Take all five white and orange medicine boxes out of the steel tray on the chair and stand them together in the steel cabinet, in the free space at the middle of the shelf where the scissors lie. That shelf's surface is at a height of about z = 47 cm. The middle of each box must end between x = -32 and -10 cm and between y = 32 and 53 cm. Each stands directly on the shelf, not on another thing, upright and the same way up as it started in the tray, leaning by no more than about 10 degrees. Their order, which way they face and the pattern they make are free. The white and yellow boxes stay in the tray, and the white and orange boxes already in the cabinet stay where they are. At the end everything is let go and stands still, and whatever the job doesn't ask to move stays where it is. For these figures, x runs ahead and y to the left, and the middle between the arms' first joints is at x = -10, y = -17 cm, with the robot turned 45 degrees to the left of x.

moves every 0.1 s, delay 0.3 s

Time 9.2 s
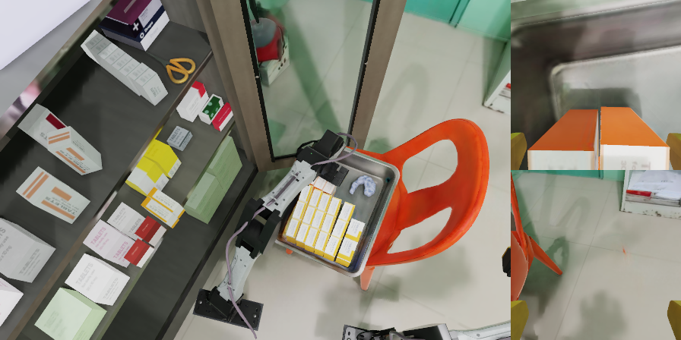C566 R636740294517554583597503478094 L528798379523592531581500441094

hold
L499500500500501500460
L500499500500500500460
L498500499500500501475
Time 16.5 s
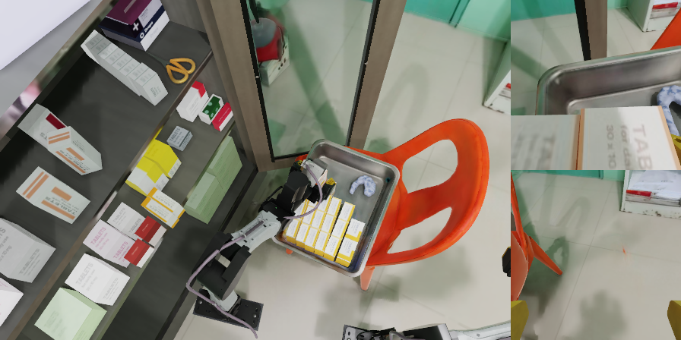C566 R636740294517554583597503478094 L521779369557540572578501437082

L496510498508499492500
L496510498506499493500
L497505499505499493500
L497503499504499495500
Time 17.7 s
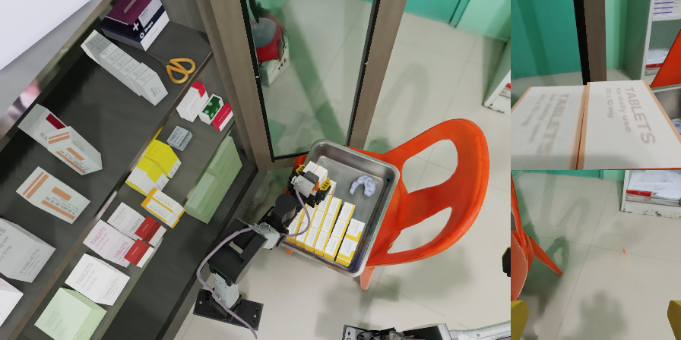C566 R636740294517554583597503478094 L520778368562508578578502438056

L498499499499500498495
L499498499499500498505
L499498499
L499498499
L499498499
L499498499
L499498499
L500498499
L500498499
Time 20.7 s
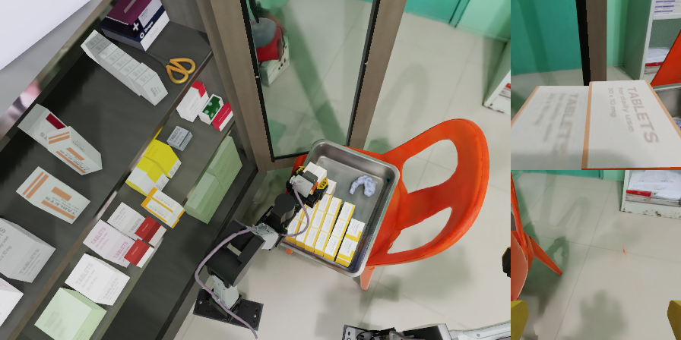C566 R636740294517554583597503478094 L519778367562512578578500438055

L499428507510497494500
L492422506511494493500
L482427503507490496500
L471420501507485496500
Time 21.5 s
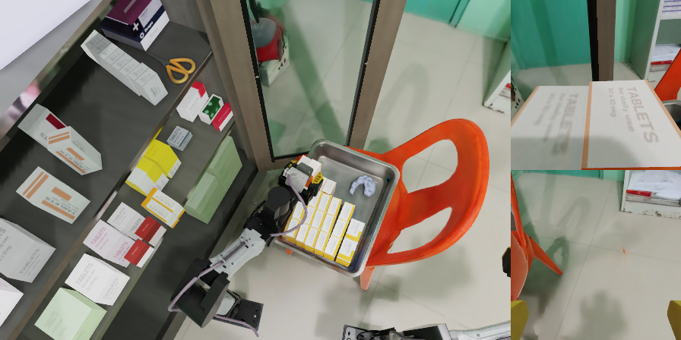C566 R636740294517554583597503478094 L511750363556513582583500444055

L467428502511484494500
L465425501511484493500
L462433499507482496500
L453428497507479496500
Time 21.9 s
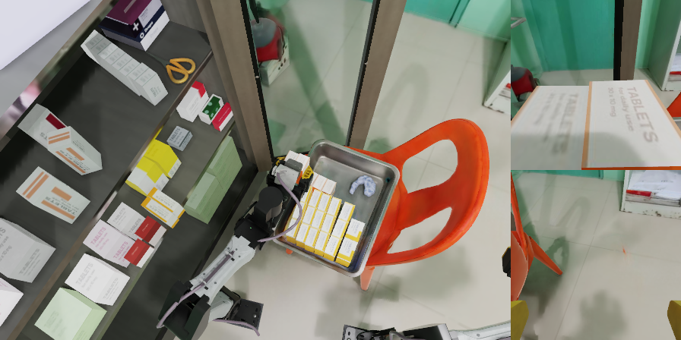C566 R636740294517554583597503478094 L502736361544512589589501455055

L464433498510483495500
L460431497510482495500
L455437496507480497500
L446431494507477497500
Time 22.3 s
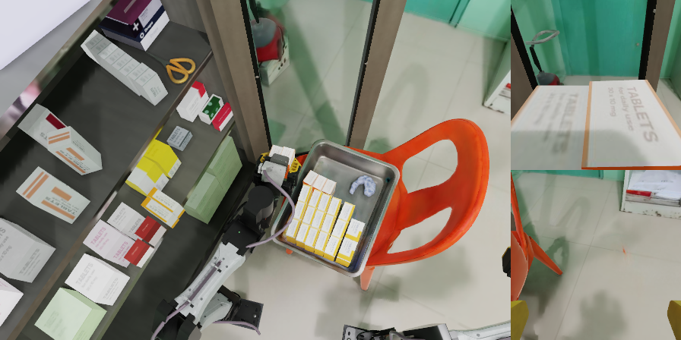C566 R636740294517554583597503478094 L491723360531510595595502469055

L458439494509482496500
L454439493510480496500
L449444493507478498500
L438442493506473498500
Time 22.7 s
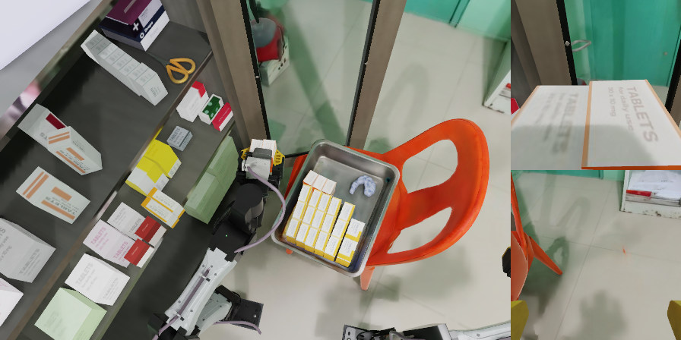C566 R636740294517554583597503478094 L479709359515508599599503485055

L434439492508471498500
L439448493507473499500
L446460496505475500500
L454468497503478500500
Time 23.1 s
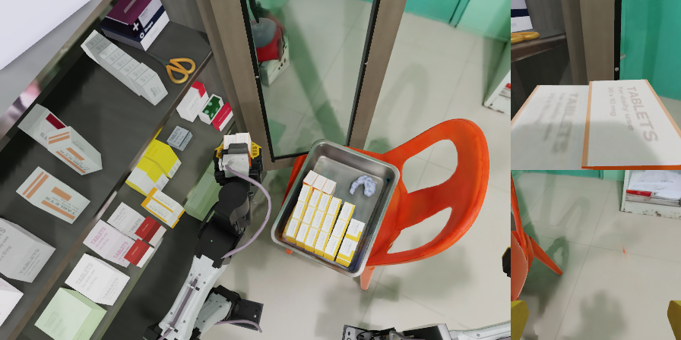C566 R636740294517554583597503478094 L463696357493505600600502507055

L456470497503479500500
L454469496504479500500
L457470495504480501500
L457471495504480501500
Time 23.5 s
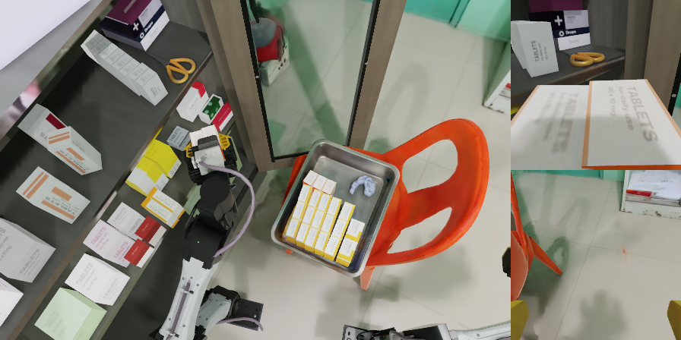C566 R636740294517554583597503478094 L448688356471504596596502529055

L456472495503479501500
L457473495502480501500
L457475499503482501500
L456476503503483502500
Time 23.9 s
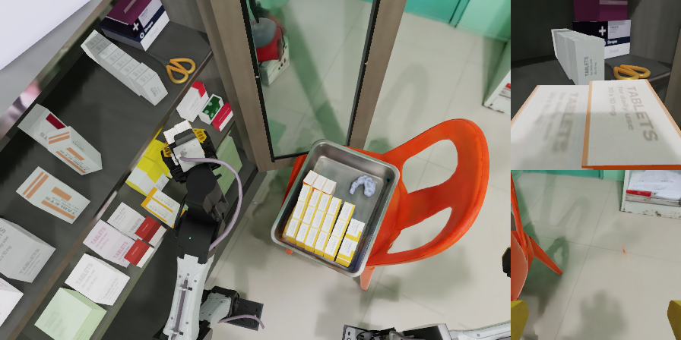C566 R636740294517554583597503478094 L434682356453503588588501547055

L455478507502484502500
L470482506502490502500
L473486512502493502500
L472487517502495502500
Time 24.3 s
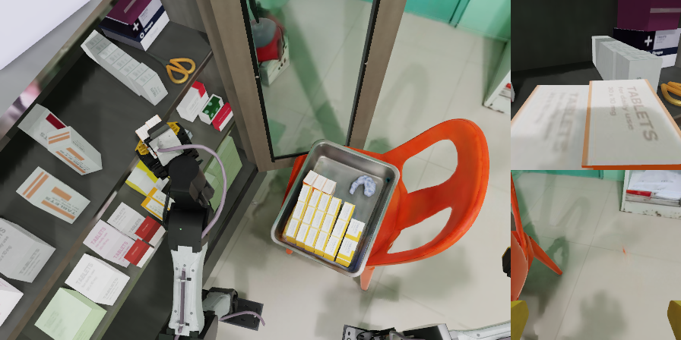C566 R636740294517554583597503478094 L419678357437502578578501563055

L466486523502495502500
L477488519502498502500
L479489521502499502500
L477486523503500502500
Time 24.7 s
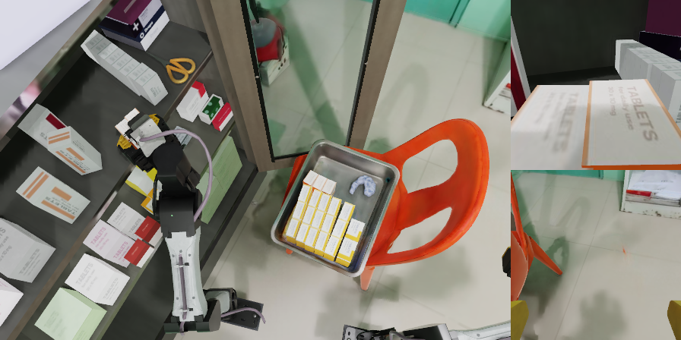C566 R636740294517554583597503478094 L408677361430503572572501570055

L470486528504499502500
L479489522503500502500
L479491524502501502500
L476488524503500502500
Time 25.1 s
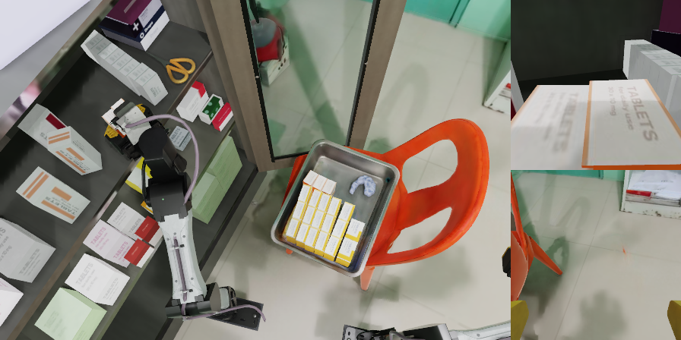C566 R636740294517554583597503478094 L400678369429503570570501571055

L472487524504499503500
L474493525503499502500
L478494524
L481492519
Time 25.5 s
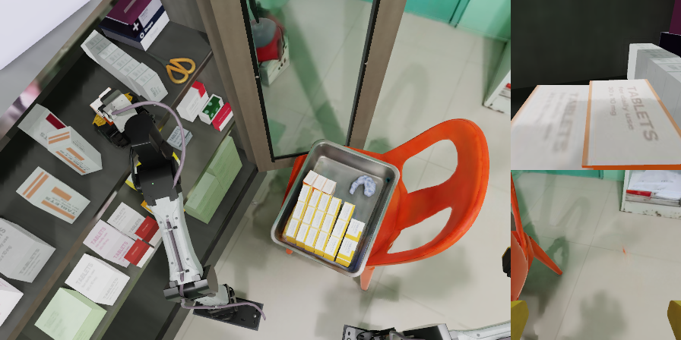C566 R636740294517554583597503478094 L392678377428503569569501572055

L486490512502500502500
L491493507502500501500
L494496504501500501500
L494498504501499500500
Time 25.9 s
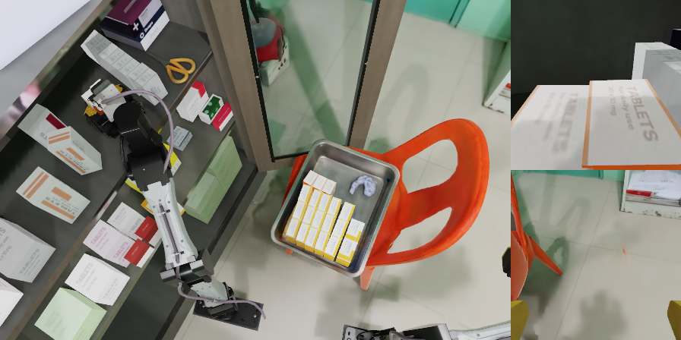C566 R636740294517554583597503478094 L385681384428505569569501572055

L493501504
L493502505500499499500
L494503505
L494505505500499499500
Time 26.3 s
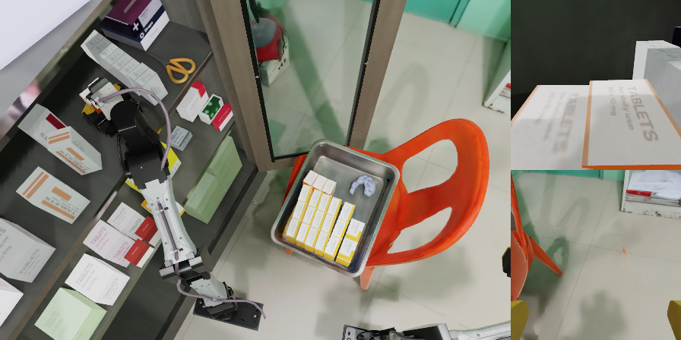C566 R636740294517554583597503478094 L385682384429506570570502571055

L494506505
L494506505
L494506505
L494506505
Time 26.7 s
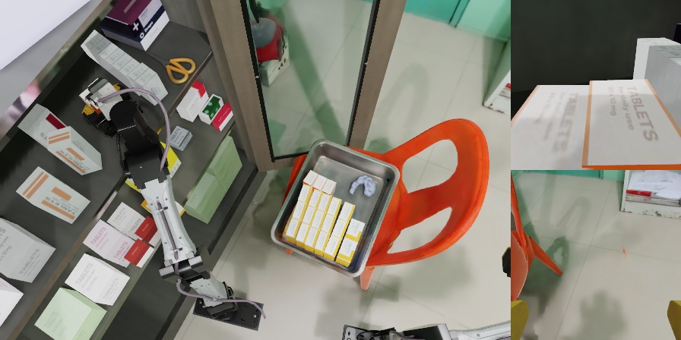C566 R636740294517554583597503478094 L384682384429506570570501571055

L494507505
L495506505
L496506505
L496506505
L496506505
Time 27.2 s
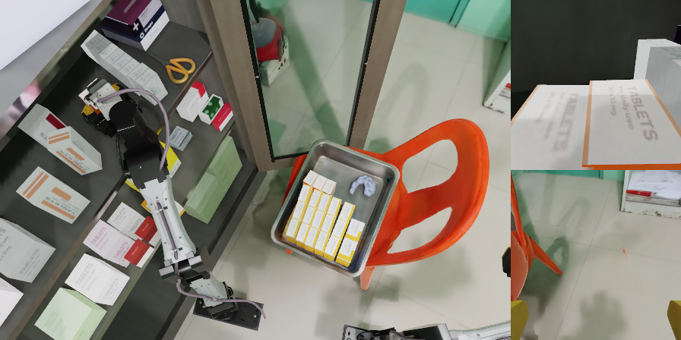C566 R636740294517554583597503478094 L384682385429506570570500572055

L496506505
L496506505
L496506504
L497506504
L498505503
L498505503
L498505503
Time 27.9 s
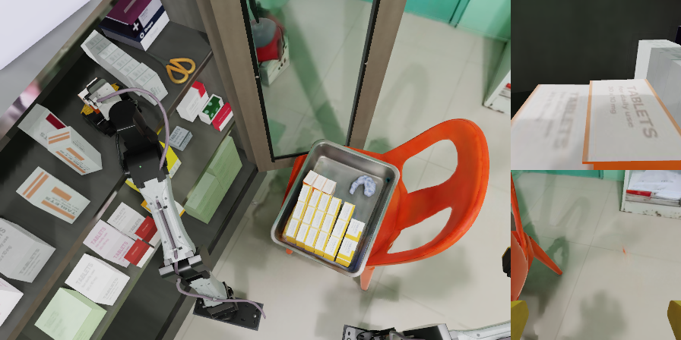C566 R636740294517554583597503478094 L383682385428505570570500572055

L498505503
L498505503
L498505503
L498505503
L499505503
L499505502
L500505502
L500505502
L500502501
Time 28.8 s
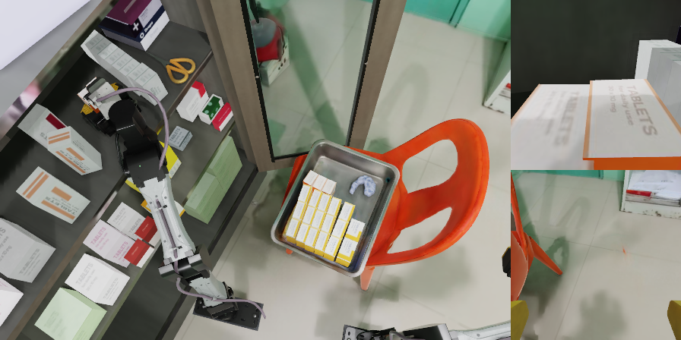C566 R636740294517554583597503478094 L383682385428505569570500572054

L500500500499500500500
L500500500500500501528
L501500500500500501528
L502499498500500501516
L504493495
L504490493
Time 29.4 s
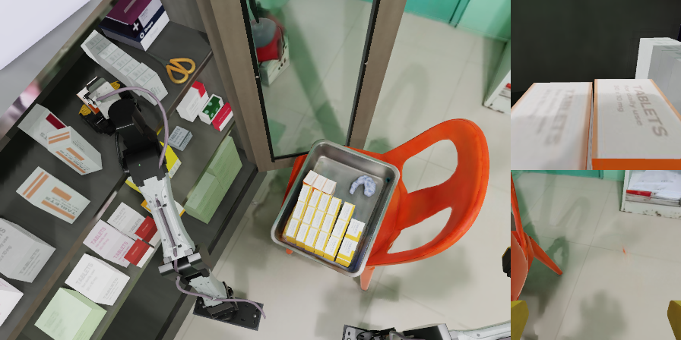C566 R636740294517554583597503478094 L382684387428507569569501572081

L504490493
L508489490
L512489486
L522487476
L532482466503501502500
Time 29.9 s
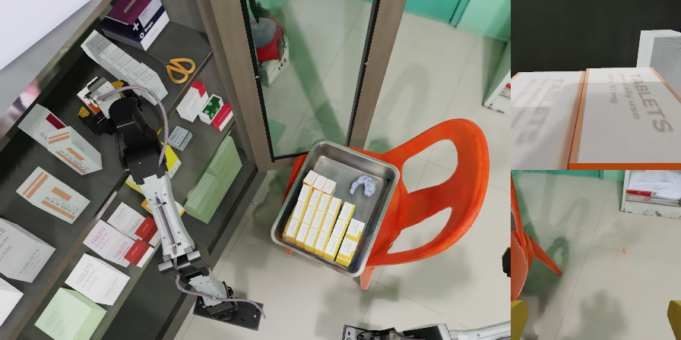C566 R636740294517554583597503478094 L382686387428508569569501572081

L540481459502501502500
L543480458503501503500
L541479457504501503500
L539478455504500503500
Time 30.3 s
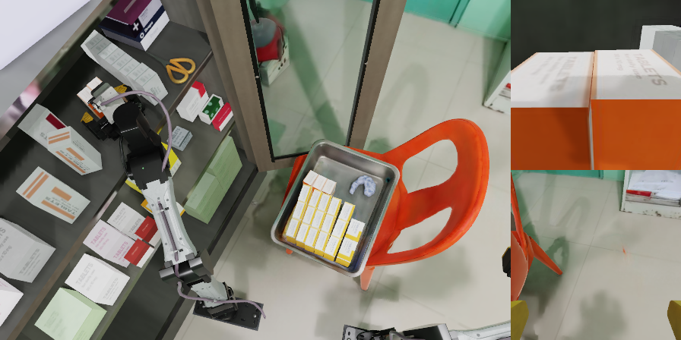C566 R636740294517554583597503478094 L387686382428509569569501572081

L538477454504499503500
L538479452504499503500
L526481461504499502500
L526483461503499502500
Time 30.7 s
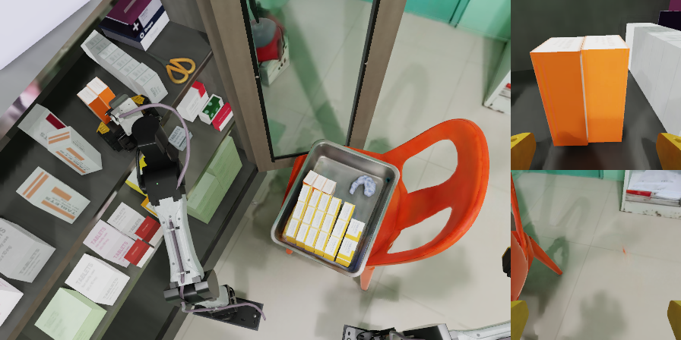C566 R636740294517554583597503478094 L399685373430508571571502571081

L529487461503499502500
L536488458503501501500
L524486462504499501500
L525489466503502500513
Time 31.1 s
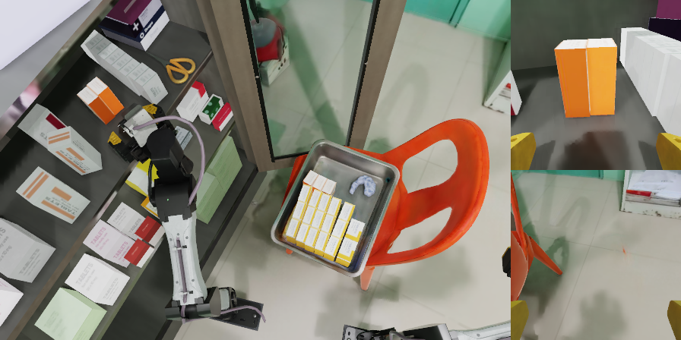C566 R636740294517554583597503478094 L409683365430507571572502570081

L531497471501506499513
L538503474500510497507
L539504477501513496500
L538504479502514495500
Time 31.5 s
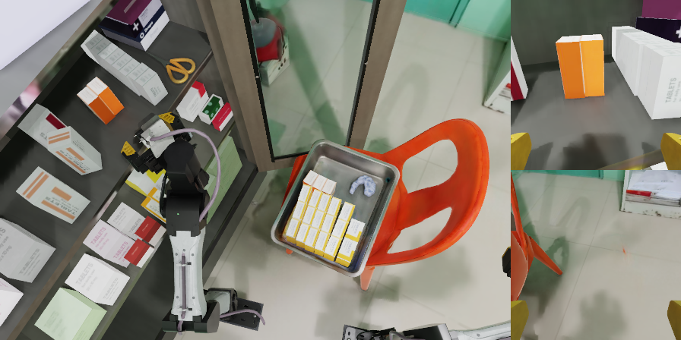C566 R636740294517554583597503478094 L419683359433508574575505566093

L534504482502513494500
L535506484501514494500
L538508486500516494500
L536507486500516494500
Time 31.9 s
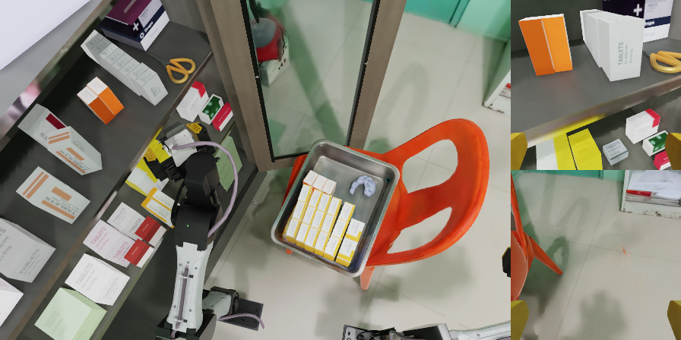C566 R636740294517554583597503478094 L432688356445514583584506554093

L537507486500517494500
L538507486499518494500
L536507486499517494500
L536508487499517494500
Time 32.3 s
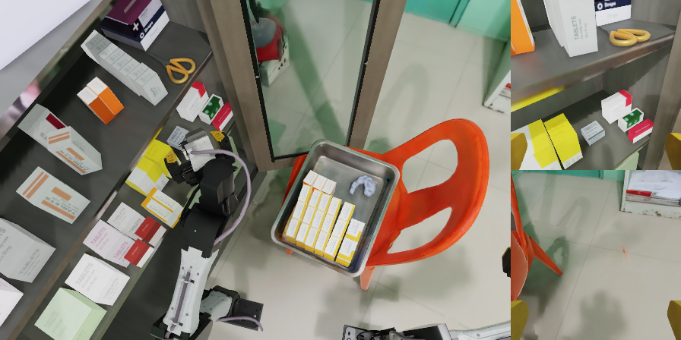C566 R636740294517554583597503478094 L444693355459521589591506541093

L538510487498517494500
L536510486498517495500
L535512488497517495500
L536515489496517495500
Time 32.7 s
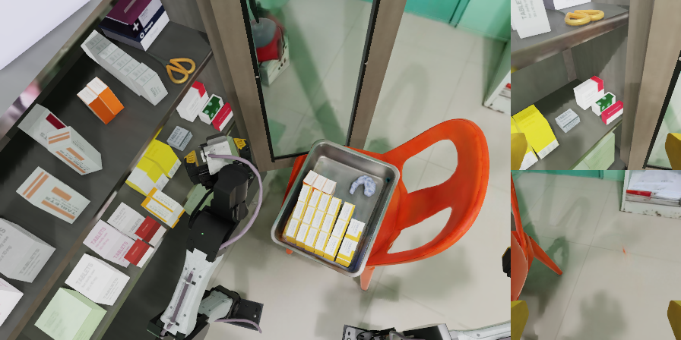C566 R636740294517554583597503478094 L457699355475527593597505524093

L536515489495516495500
L536519491494516495500
L537522493493516496500
L538526494492516497500
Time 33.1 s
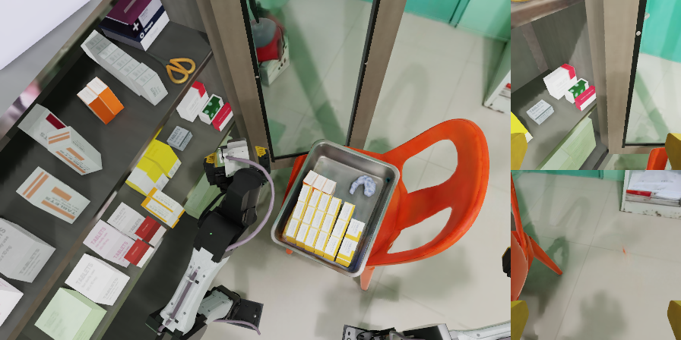C566 R636740294517554583597503478094 L469705354491534593600504508093

L528516493495512497500
L526517494495511497500
L527519494494512497500
L532526496492513498500
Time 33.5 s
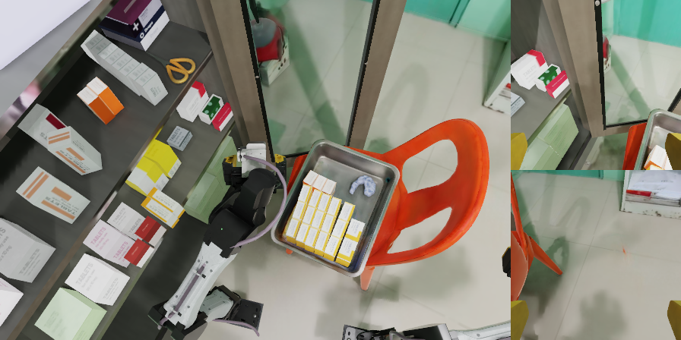C566 R636740294517554583597503478094 L479715354503544590600504495093

L525518495495511498500
L525518496495511498500
L525519496494511498500
L529526497492512499500
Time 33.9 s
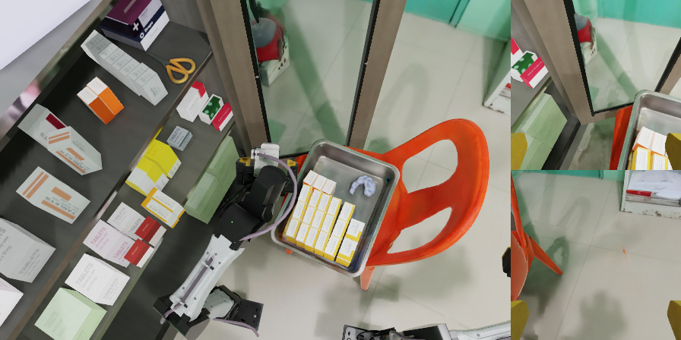C566 R636740294517554583597503478094 L487724355511552584599504485093

L524519496494510499500
L524519496494509499500
L524520497494509499500
L526527499493510500500
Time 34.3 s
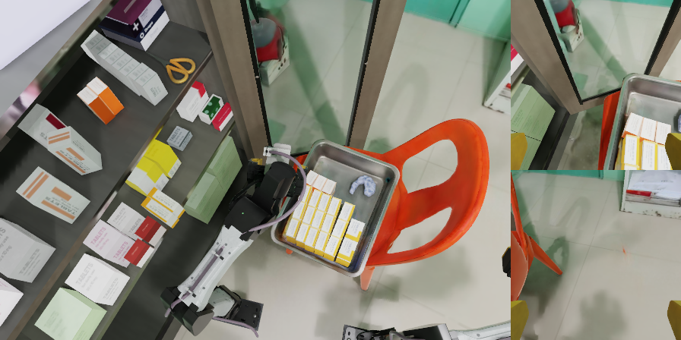C566 R636740294517554583597503478094 L493734357516561578597503477093

L521519497495508499500
L520520497495509500500
L521520498494509500500
L524528500492510501500
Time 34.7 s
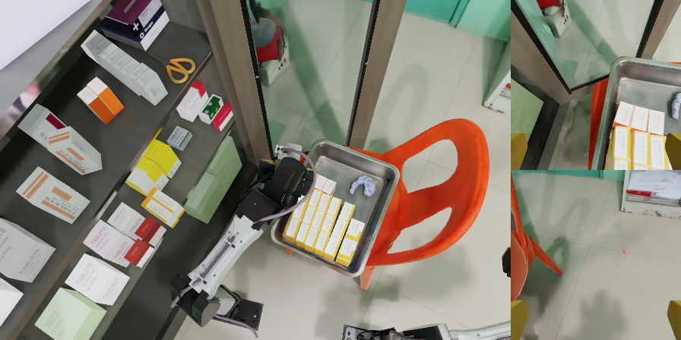C566 R636740294517554583597503478094 L499744358519568570596502472093

L519520498494508501500
L520518499495508500500
L521517500496509500500
L525523502494510501500
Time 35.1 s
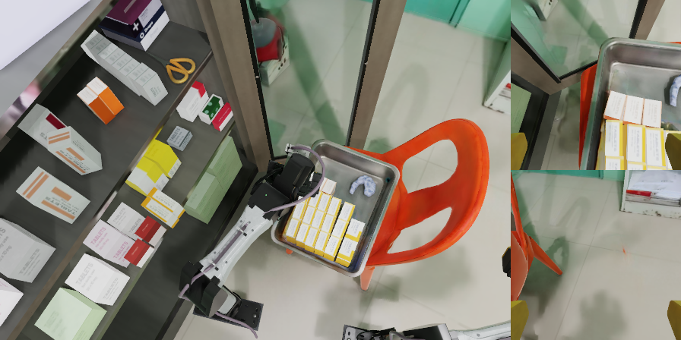C566 R636740294517554583597503478094 L504755360521576562594501467093

L520514500496509501500
L521510502497509500500
L524507504497509499500
L526511506496509500500
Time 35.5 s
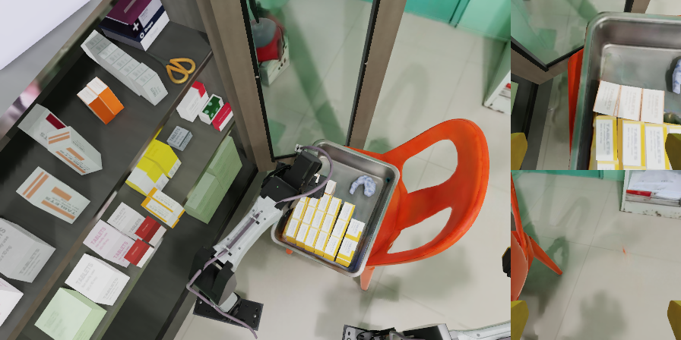C566 R636740294517554583597503478094 L509768361520583552592502462093

L526514504496509501500
L524509503497509500500
L523502502498508499500
L520494501500508498500
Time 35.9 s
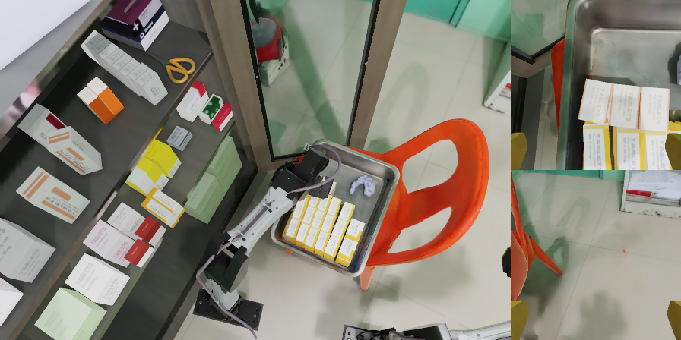C566 R636740294517554583597503478094 L513778363519588543590501457093

L519492501501507498500
L518491500502507498500
L518491501502506498500
L517491500502506498500
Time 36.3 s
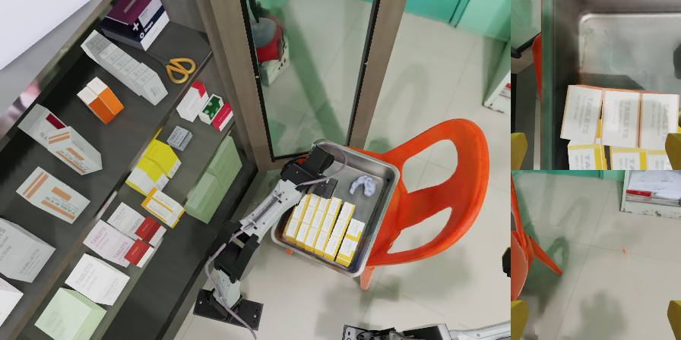C566 R636740294517554583597503478094 L516784364518591537589501454093

L517490500502506498500
L515487499502506497500
L515487499502506497500
L515488499502505498500
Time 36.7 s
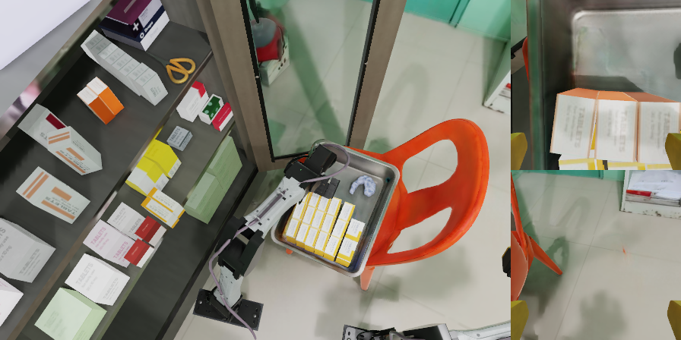C566 R636740294517554583597503478094 L518788365517592535588501453093

L515488500503505498500
L514487499503505498500
L513484499504505497500
L513484499504504497500
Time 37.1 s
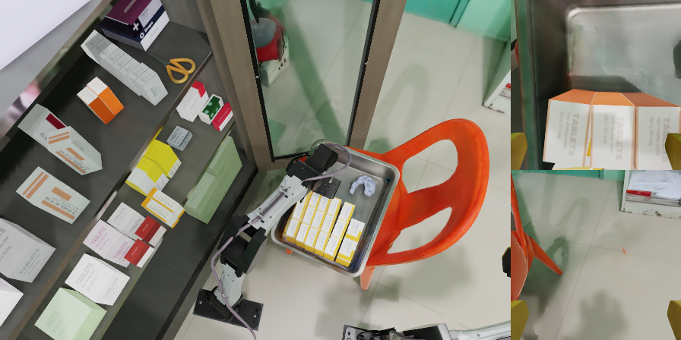C566 R636740294517554583597503478094 L519789365517593532587501452093

L513484498504504497500
L513484498504504497500
L513484498504504497500
L512484498504504497500
L512484499504504497500
L510485499503504497500
L509485500503503497500
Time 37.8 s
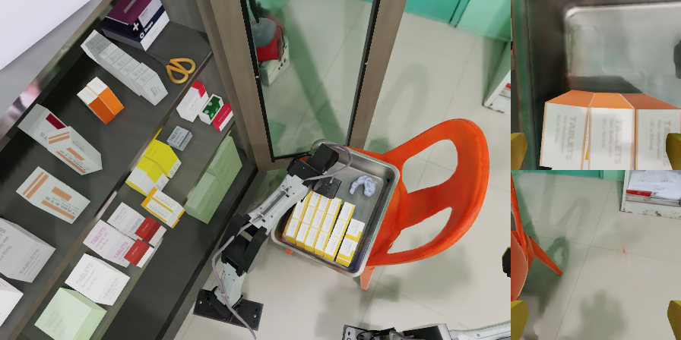C566 R636740294517554583597503478094 L520789365517593532587501451093

L508485500503503497500
L508486500503503497500
L508486500503503498500
L507486500503503498500
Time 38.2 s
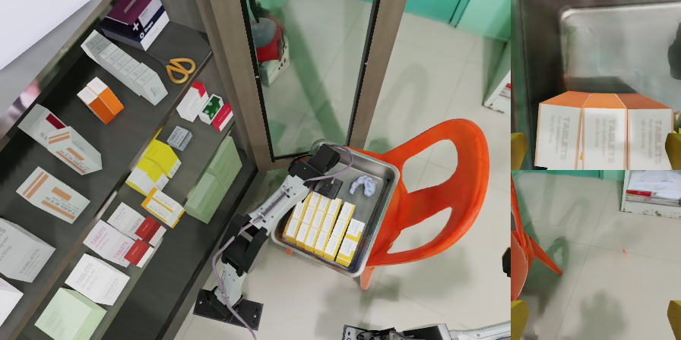C566 R636740294517554583597503478094 L520789365518593532587501450093

L507486500503502498500
L507488500503502498500
L507488500503502498500
L507488499503502498500
L507488499503502498500
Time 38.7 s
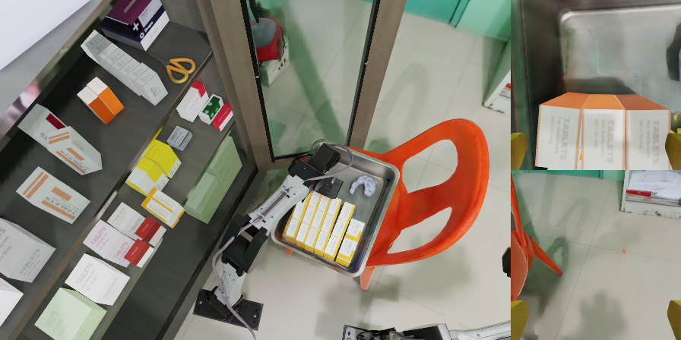C566 R636740294517554583597503478094 L521788365518593533586501450093

L507488499503502498500
L507488499503502498500
L507488499503502498500
L506488500503502498500
L504488502502501498500
L502490502502501498500
L501492501
L500494500
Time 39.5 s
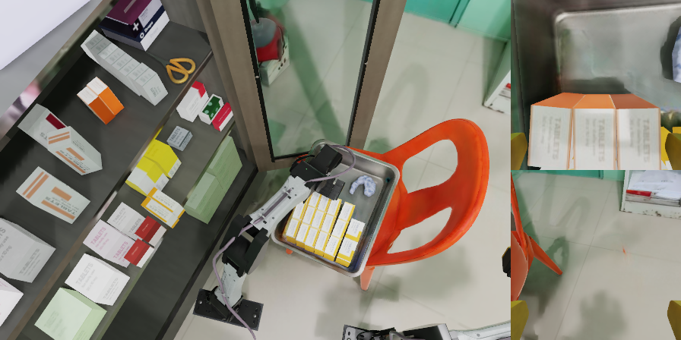C566 R636740294517554583597503478094 L522788365519592533586500448093

L499494501
L498494502
L497495503501502499500
L498495503
L499495501
L499495501
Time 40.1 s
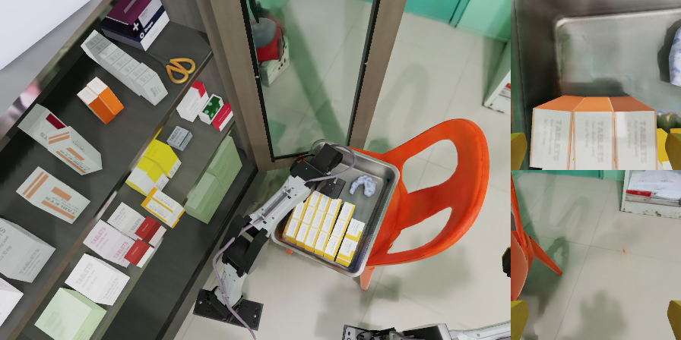C566 R636740294517554583597503478094 L522787365520592533585501448093

L499495501
L499495502
L499495502
L499495502
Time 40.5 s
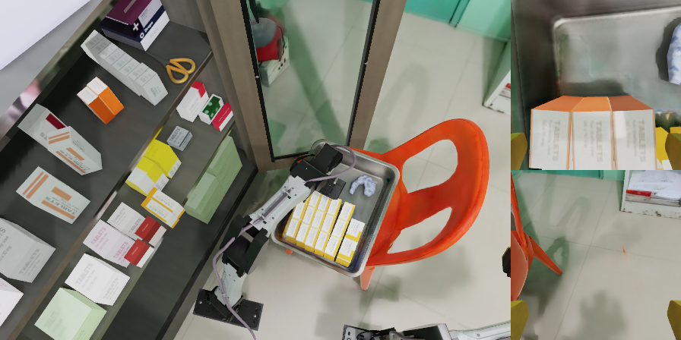C566 R636740294517554583597503478094 L523787365521592533584500446093

L498495502
L498495502
L498495502
L498495502
L498495502
L498495502
L498495502
L498495502
L498495502
L498495502
L498495502
L498495501
L499495501
L500496500
L500496500
L500497500
